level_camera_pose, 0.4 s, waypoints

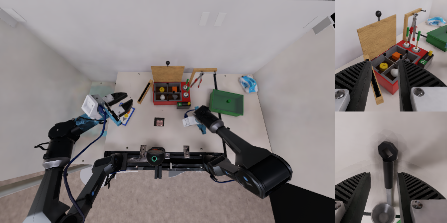R 221 658 122, 27 96 3, -19 2 98, 33. L -177 424 183, 70 28 66, 69 1 -73, 32. Camera 691, 1 96 28, 100 -1 0
R555665280527596503481502598033 L456606296570528566569501427032

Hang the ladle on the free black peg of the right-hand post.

R556669282526596504482501598032
